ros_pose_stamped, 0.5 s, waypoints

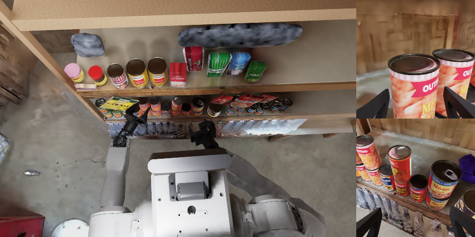R 403 -79 201, 84 32 -43, 36 -93 -1, 79. L 534 188 140, 83 -55 9, -55 -83 0, 62. Camera 74 31 1346, 30 -2 -95, -6 -100 0
right_pose: {position: {x: 0.4031, y: -0.0792, z: 0.2015}, orientation: {x: -0.832, y: -0.151, z: -0.525, w: 0.099}}
right_gripper: {position: 0.0786}
left_pose: {position: {x: 0.5345, y: 0.1876, z: 0.1398}, orientation: {x: 0.646, y: -0.196, z: 0.706, w: 0.213}}
left_gripper: {position: 0.0616}

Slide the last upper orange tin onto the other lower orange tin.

right_pose: {position: {x: 0.4032, y: -0.0791, z: 0.2015}, orientation: {x: -0.831, y: -0.151, z: -0.525, w: 0.099}}
right_gripper: {position: 0.0797}
left_pose: {position: {x: 0.4688, y: 0.2304, z: 0.1406}, orientation: {x: 0.671, y: -0.183, z: 0.691, w: 0.194}}
left_gripper: {position: 0.0704}
